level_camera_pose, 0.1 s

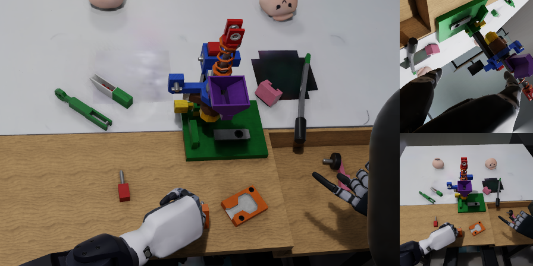R 322 688 371, -57 37 73, -77 -56 -32, 81, tips -3 79 172, -6 176 182, -16 93 120, -33 96 122, -55 97 120. L 68 760 331, -2 65 76, 99 -10 11, 27, tips 0 110 158, 0 160 168, 8 104 106, 27 105 107, 46 109 110. Camera 849, 11 83 54, 99 -13 0
R581672343443537573423444468081t500500500i500500500m500500500r500500500l500500500 L517690333498565576599490511027t500500500i500500500m500500500r500500500l500500500

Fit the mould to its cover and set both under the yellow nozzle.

R581672343443537573423444469087 L517689336500574568598485516000
